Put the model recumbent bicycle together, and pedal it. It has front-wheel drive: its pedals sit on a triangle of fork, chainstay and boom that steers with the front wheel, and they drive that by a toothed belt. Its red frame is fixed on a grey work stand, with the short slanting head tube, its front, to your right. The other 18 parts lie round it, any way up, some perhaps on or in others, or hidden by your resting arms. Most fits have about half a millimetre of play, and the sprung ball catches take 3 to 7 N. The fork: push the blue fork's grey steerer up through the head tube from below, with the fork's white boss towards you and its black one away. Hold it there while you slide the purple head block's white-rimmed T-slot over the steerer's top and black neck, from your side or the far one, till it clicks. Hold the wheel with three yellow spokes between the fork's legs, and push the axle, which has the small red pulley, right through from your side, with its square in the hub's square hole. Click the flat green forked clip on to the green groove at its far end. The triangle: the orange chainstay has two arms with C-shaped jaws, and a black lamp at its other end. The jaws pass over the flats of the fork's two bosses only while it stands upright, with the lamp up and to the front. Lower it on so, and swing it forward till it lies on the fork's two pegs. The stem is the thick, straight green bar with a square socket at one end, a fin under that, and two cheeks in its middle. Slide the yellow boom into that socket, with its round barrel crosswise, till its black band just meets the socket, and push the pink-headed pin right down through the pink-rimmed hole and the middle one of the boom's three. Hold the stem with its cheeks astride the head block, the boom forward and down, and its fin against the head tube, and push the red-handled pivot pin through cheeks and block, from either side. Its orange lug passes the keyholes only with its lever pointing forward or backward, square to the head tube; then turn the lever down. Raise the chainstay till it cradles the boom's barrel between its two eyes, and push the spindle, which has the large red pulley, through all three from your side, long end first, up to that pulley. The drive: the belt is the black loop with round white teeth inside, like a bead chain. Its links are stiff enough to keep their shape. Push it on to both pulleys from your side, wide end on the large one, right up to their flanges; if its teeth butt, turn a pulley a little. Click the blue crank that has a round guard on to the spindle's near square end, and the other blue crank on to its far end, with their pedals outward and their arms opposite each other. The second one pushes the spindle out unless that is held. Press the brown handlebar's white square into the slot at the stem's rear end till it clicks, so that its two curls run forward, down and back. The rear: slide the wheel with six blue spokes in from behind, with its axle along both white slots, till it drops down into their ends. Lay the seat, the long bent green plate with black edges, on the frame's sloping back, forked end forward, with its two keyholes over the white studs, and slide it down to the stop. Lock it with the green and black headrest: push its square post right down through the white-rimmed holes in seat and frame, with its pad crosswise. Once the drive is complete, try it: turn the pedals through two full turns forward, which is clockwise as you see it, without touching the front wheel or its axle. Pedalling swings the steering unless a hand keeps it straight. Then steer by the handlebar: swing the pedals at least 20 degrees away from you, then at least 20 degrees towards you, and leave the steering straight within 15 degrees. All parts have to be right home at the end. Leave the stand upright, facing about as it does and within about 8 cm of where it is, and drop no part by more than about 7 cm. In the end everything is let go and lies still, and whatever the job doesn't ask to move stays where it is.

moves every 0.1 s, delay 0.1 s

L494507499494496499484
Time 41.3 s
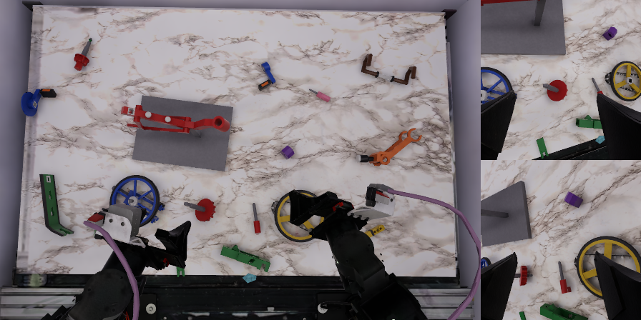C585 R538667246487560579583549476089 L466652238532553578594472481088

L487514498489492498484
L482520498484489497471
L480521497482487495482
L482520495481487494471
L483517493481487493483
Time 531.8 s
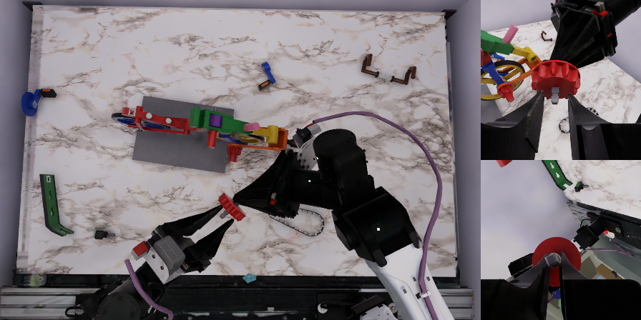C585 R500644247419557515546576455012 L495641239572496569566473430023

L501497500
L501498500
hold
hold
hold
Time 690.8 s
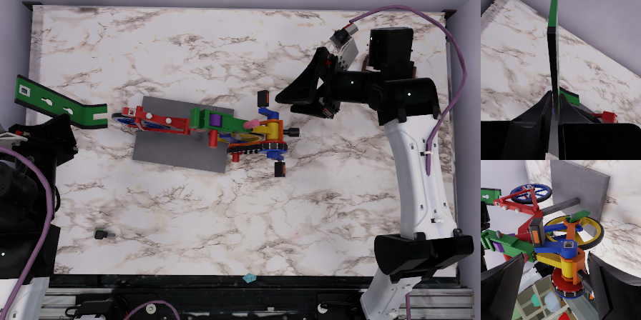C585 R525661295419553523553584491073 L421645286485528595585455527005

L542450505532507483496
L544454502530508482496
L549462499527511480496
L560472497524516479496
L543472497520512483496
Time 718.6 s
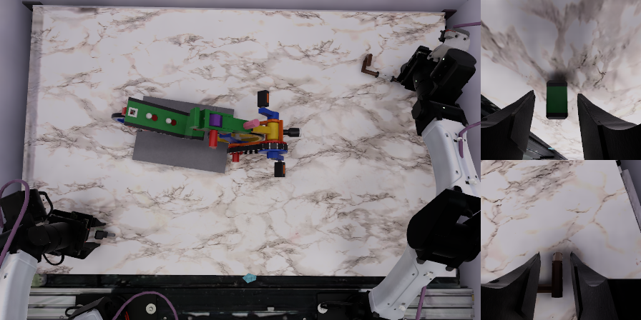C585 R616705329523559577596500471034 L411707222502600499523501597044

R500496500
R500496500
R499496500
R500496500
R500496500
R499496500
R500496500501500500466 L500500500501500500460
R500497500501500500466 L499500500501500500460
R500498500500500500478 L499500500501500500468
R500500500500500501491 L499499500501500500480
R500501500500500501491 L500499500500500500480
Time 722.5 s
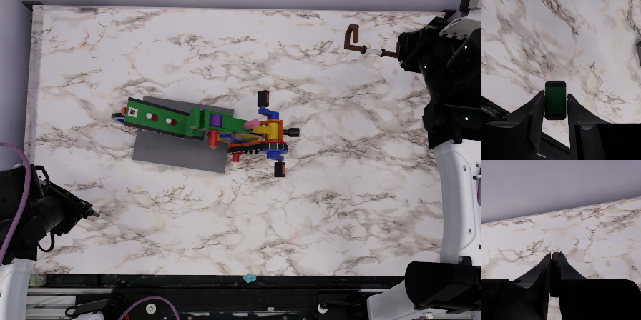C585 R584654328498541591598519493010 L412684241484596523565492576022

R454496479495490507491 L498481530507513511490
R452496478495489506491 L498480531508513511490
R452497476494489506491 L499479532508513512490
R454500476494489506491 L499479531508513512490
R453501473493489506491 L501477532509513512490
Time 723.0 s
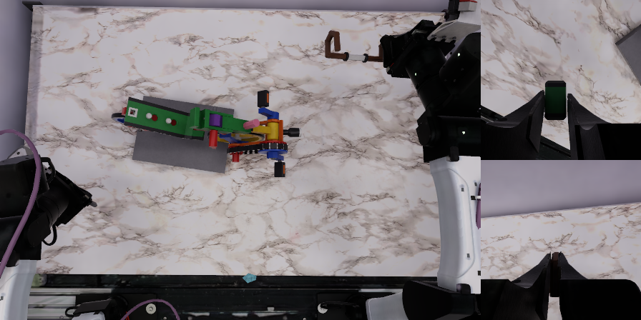C585 R570645321486539591597525504010 L414678248480592533577494563022

R453503471493488506491 L502477533509513512490
R455504472492489505491 L502477532509513511490
R455505470492488505491 L503475533510513511490
R455506469491488505491 L504474533510513511490
R457508468491488505491 L505475532510512511490
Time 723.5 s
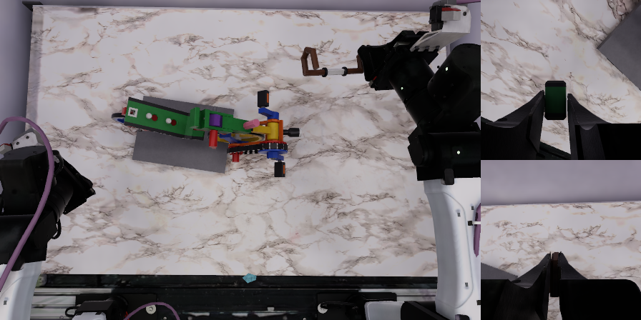C585 R556638313473539588594530516010 L417671255479587544587497550022

R457509466490487505491 L507473533511512512490
R456510464490487504491 L508473533511512512490
R458512465490487504491 L508473532511511512490
R458515462489487503491 L509471533511512511490
R459516461488486503491 L510470533512512511490
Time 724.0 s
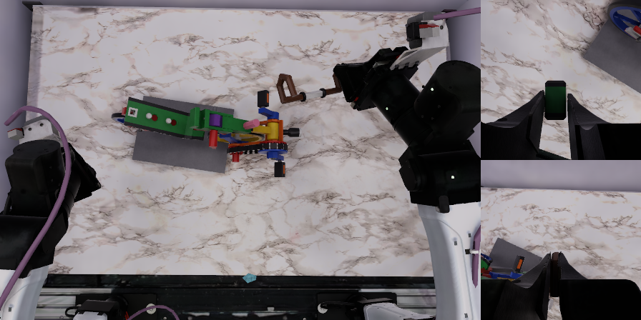C585 R543634302459540582589535528010 L422664261478581554594501535022

R462517462488487503491 L510470533512511511490
R462519460487486502491 L512469532512511511490
R462522457486485502491 L514469532513511511490
R463523458486486501491 L514469531513510511490
R464526456486485501491 L515468531513511511490
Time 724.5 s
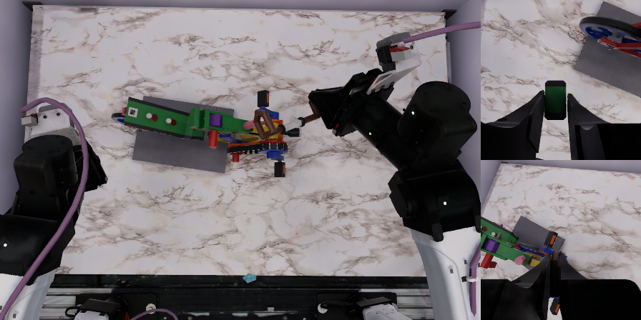C585 R532632290447543573584540537010 L428657267480575563597507522022

R466528454485485500491 L516467532513511511490
R468529456485485500491 L516467531513510511490
R469532455484485498491 L518467530514510511490
R470535454484484498491 L519467529514510511490
R473536455484484497491 L519468529514509511490
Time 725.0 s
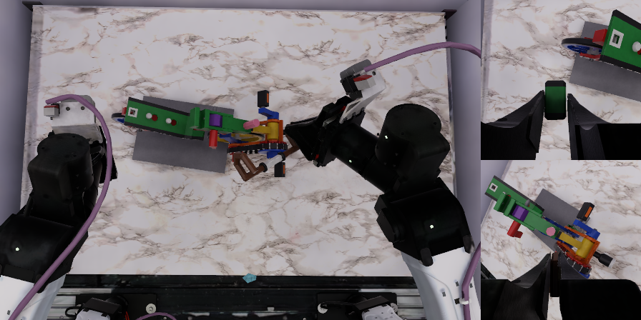C585 R521635275435549559576545546010 L435648273484566573598517506022

R475540454483484496491 L521467529514509511490
R477542454483483494491 L522467529515509512490
R480542458484484494491 L520469527514508511490
R483547457483484493491 L522470527514508511490
R485550458483484492491 L524471528514508512490
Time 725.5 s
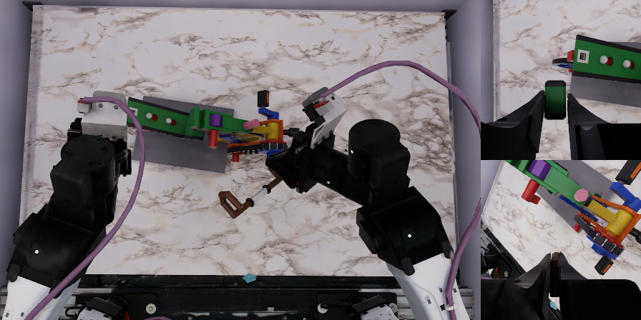C585 R513644263429557542570550551010 L444642277488557581596528495022

R487548461484485492491 L523473527514507511490
R489550462483485491491 L524479527513507513490
R491552464483485491491 L521483526512505513490
R493554467483486491491 L520485525512504513490
R494549473484488492491 L514487522510502509490
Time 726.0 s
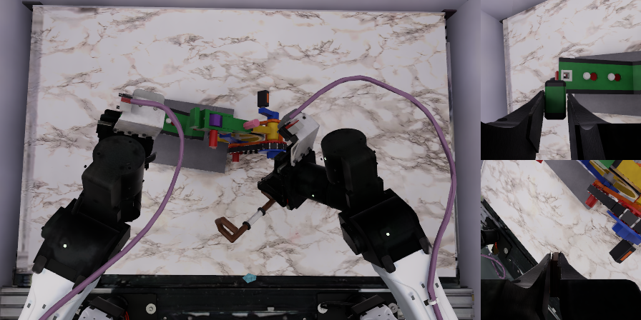C585 R511653252429565526567551555010 L453640282490550586589543486022

R494540480487491494491 L511492520509501509490
R495533485489493495491 L509498519507500509490
R496529487490494496491 L511503518506500510490
R495527487490495496491 L511508517505500510490
R495527487490495496491 L507507514504499507490
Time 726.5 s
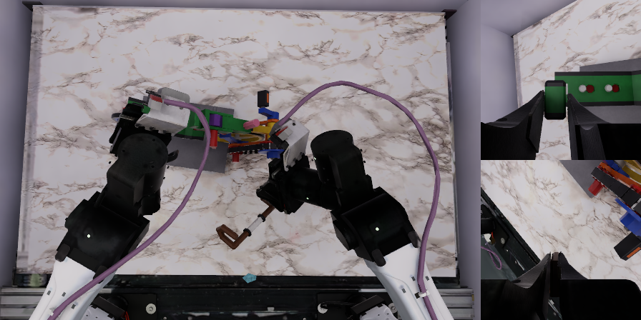C585 R510657251429567522566551555010 L456641286489545588584552484022

R495527487490495496491 L502505513505498505490
R496525489490496496491 L499502512505498502490
R499518492493497497491 L499503511505498501490
R500507496497499499491 L498503510505498501490
R501499498 L497502510505498500490
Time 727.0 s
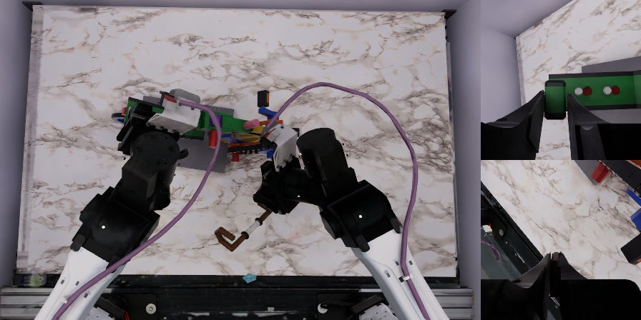C585 R509664247431572512566554553010 L457644286487545588581556483022

R500496500 L497501509505498500490
R500495500 L497497509505498499490
R500496500 L497494509506498499490
R500496501 L498492509506498499490
R500496501 L498492508505498499490
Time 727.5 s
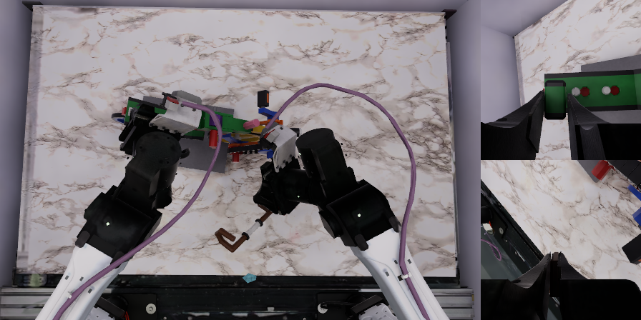C585 R509664247431572512565554553010 L456647287487545588581557483022

R500496501 L498491508505498499490
R500496500 L498491508505498499490
R500496501 L499492507505498499490
R500496501 L499493506504498499490
R500497501 L499496504
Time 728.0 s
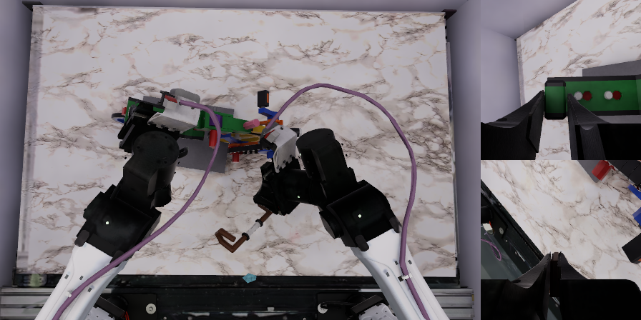C585 R509664247431571512565554553010 L456645288487542590582556486022

L499499502
hold
hold
hold
hold
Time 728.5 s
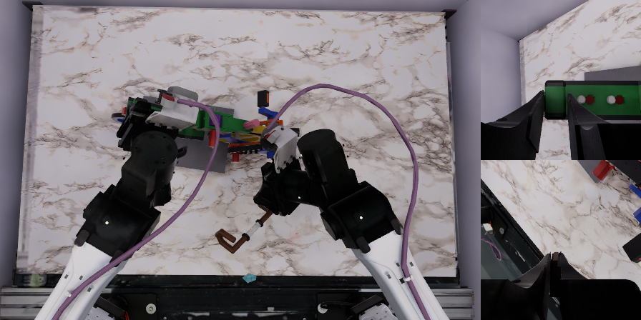C585 R509663247431571512565554553010 L456644289486541590582556488022

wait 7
L500501500
L500503500499500501490
L499505500
L499507501
L499506500
L499506500
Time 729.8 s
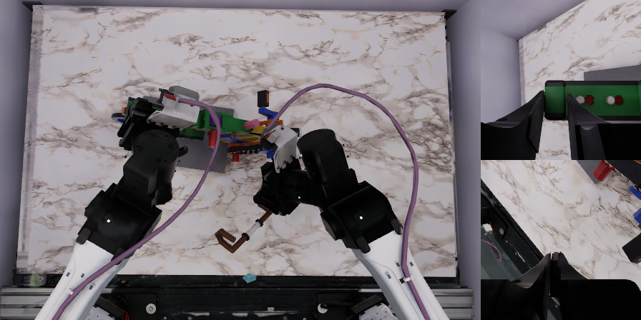C585 R509663247431571513565554554010 L456645289485541590582556487022

L499506500
L499506500
L499506500
L499506500
L499505500
L500504500
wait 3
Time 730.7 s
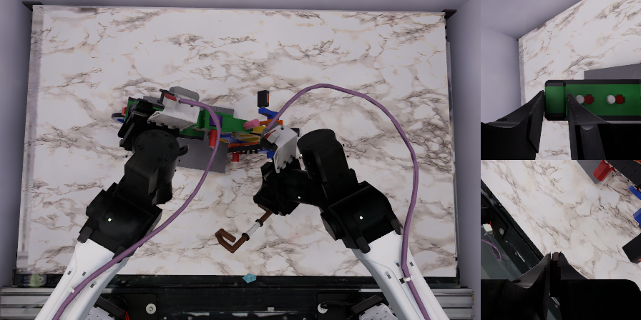C585 R509663247431571513565554554010 L456646289485541590581557487022

L499501500
L498503500
L497504501
L496504501
L497504500
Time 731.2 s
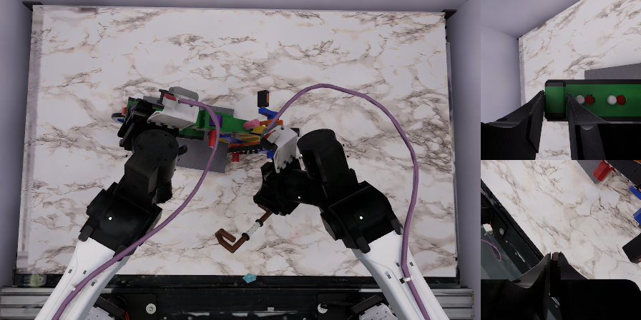C585 R509663247431571513565554554010 L455648289484542590581557488022

L497504500
L498503500
L499502500
L499501500
L499501499
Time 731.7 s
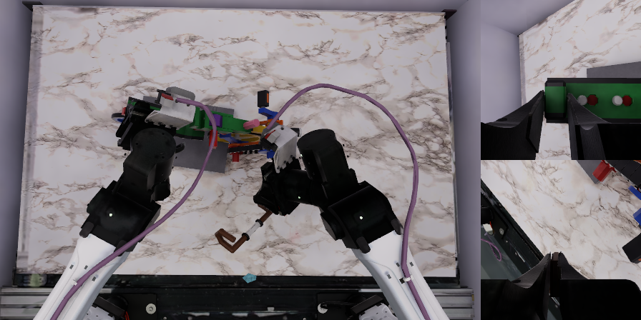C585 R509663247431571513565554554010 L453651290483542589580558488022

L499501499
L500500500500500500490
hold
hold
hold
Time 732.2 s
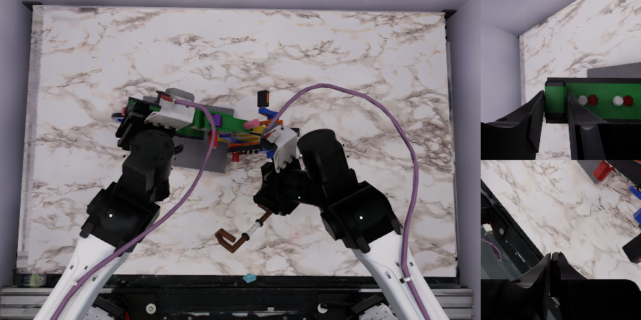C585 R509663247431571513565554554010 L453651290483541590581558488022

hold
hold
hold
hold
hold
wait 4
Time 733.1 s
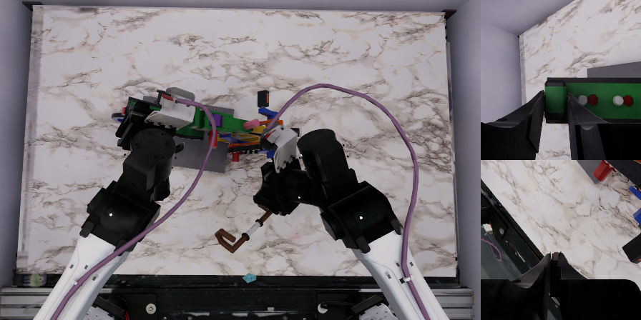C585 R509663247431571513565554554010 L453651290483542589580558488022

L499500500501500499490
L498501499501500498490
L498502500
L497503500
L497503500
L497504500
L497504500
L497504500
L497504500
L497504500
L497504500
L497504500
L497504500
L497504500
L499500499
R500499500 L501496499502500499490
L500496499502500499516
L500496499501500499516
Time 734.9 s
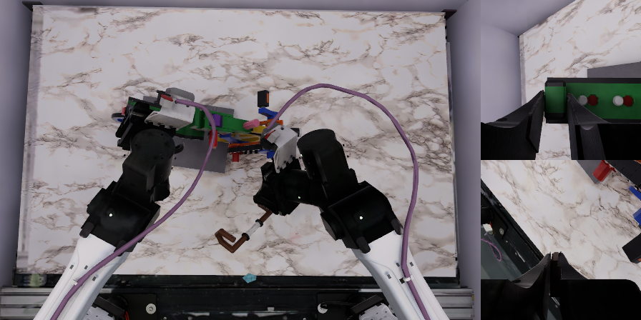C585 R509663247431571513565554554010 L453651290483541589580558488022

L500496499502500499515
L501496499
L502496498
L502496498
L502497498
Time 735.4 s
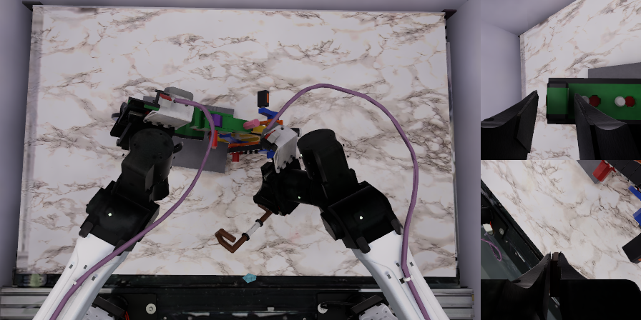C585 R509663247431571513565554554010 L452650290483541590581558489037

L502496493
L502495488500500500500
L504487476
L506479465
L514474458500502502500
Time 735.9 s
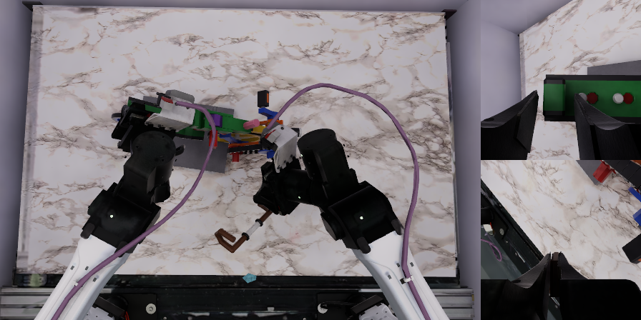C585 R509663247431571513565554554010 L453651288483541590580559488037

L517473457499503506500
L519478461497503509500
L519479462496503511500
L517473463497503512500
L514470463498503512500
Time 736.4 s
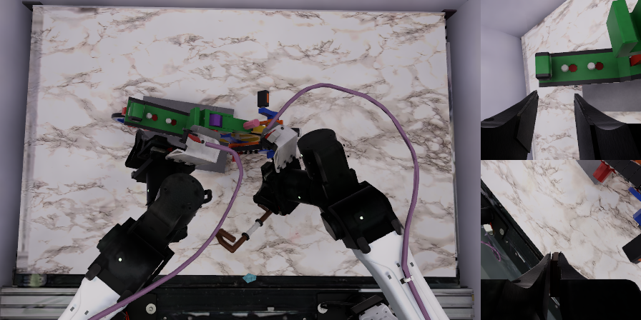C585 R509663247431571513565554554010 L464643273487541590574565481037

L512469461499503512500
L510469460499504513500
L508470461500504513500
L507469460500505514500
L506469459501506515500
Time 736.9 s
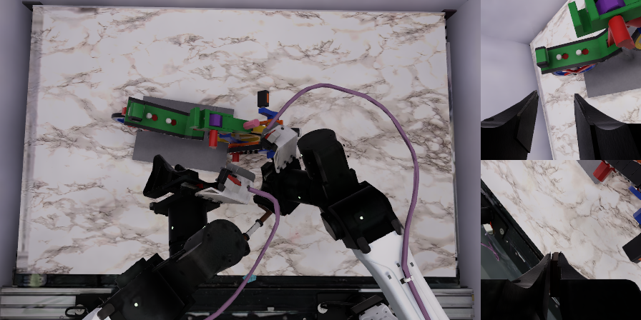C585 R509663247431571513565554554010 L473634260491540591562574474037

L505471461501506515500
L504471460502508516500
L504472460502508517500
L501475466502507516500
L502474465502508517500
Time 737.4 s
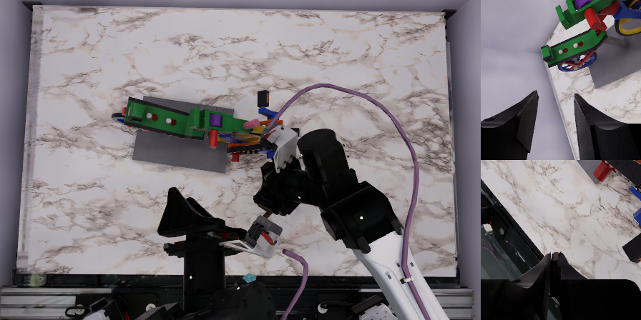C585 R509663247431571513565554554010 L481626245499538593547582467037

L503477465502510519500
L501483472502508517500
L506487471502509519500
L507489471503510521500
L513488467503512523500
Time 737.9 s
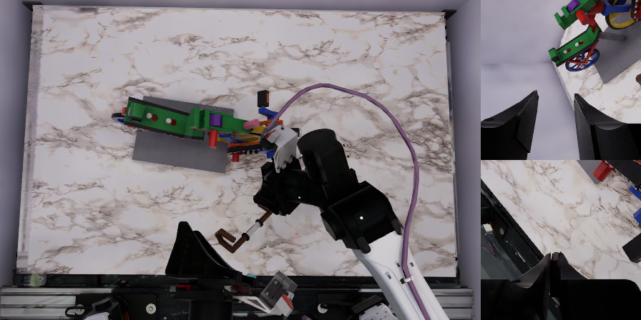C585 R509663247431571513565554554010 L485620234506536593532588464037

L516490463504515524500
L516495466504514525500
L515500468504514526500
L517506471504512527500
L519512473504512527500
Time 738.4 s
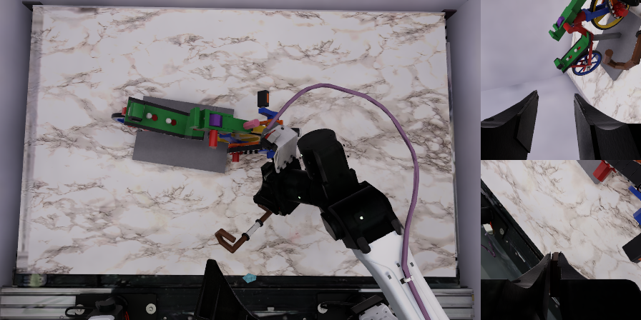C585 R509663247431571513565554554010 L495621219518538591504592461037

L518520478504509528500
L517526483504508528500
L511521489504505523500
L507527496504502522500
L504530500504500522500
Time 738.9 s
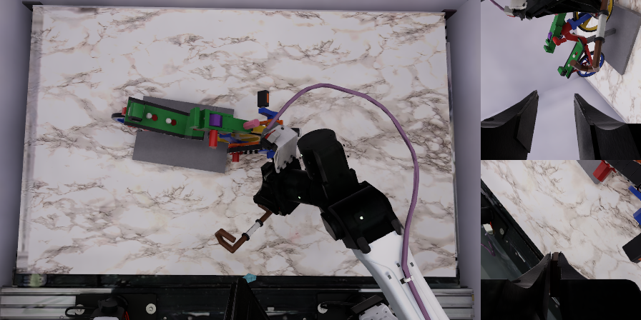C585 R509663247431571513565554554010 L503630213518541590479591463037

L502533502504499522500
L501524502504499518500
L497519505504499515500
L494513506504498512500
L493513508504497511500
